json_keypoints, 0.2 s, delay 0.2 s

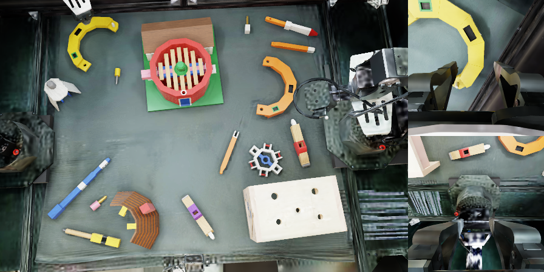R 2 -371 252, 1 -29 -96, 100 0 1, 38. L 367 282 80, 1 0 -100, 90 44 1, 50. Camera -191 -26 901, 23 -2 -97, -5 -100 0
{"right": {"points": [0.4, -335.8, 366.4, -26.8, -370.7, 251.2, 31.2, -370.4, 252.0]}, "left": {"points": [365.7, 281.7, 200.4, 398.7, 297.2, 80.8, 335.6, 266.5, 80.0]}}

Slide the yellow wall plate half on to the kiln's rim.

{"right": {"points": [-0.4, -325.6, 348.4, -28.9, -375.1, 238.9, 29.3, -375.1, 239.2]}, "left": {"points": [365.3, 282.7, 175.4, 397.8, 299.2, 55.6, 333.6, 267.6, 55.2]}}
